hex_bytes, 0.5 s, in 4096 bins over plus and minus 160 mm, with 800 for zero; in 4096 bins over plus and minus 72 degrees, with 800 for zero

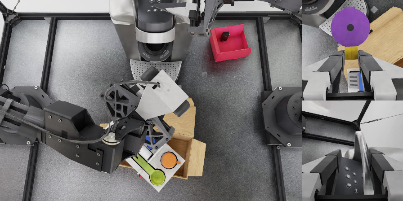R 11 402 336, -95 25 20, 10 -36 93, 33. L -17 497 148, 24 76 60, 71 29 -65, 16. Camera 815, -2 96 27, 100 2 0

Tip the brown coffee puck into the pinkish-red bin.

75852B8057728375DF8B576F7E5802654790976FDA
